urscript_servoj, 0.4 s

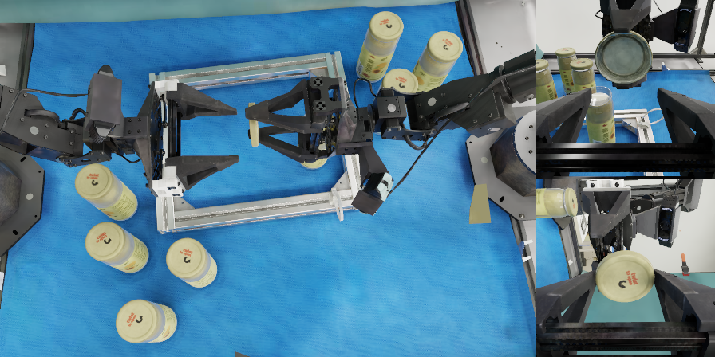R joints 0 -4 50 1 -47 -89, -2 -11 247, 0 100 1, 1 -1 100, 54. L joints 1 -5 55 2 -51 -2, 1 34 223, -1 -100 0, -100 1 1, 62. Camera -255 -12 784, 32 -1 -95, -6 -100 -1
servoj([0.0082, -0.0738, 0.8759, 0.0121, -0.8118, -1.5617]) # right
rq_move(38) # right
servoj([0.0196, -0.0905, 0.9675, 0.0404, -0.8824, -0.0342]) # left
rq_move(4) # left

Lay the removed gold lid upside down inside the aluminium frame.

rq_move(90) # right
servoj([0.0218, -0.0673, 0.8347, 0.0623, -0.7797, -0.0509]) # left
rq_move(0) # left
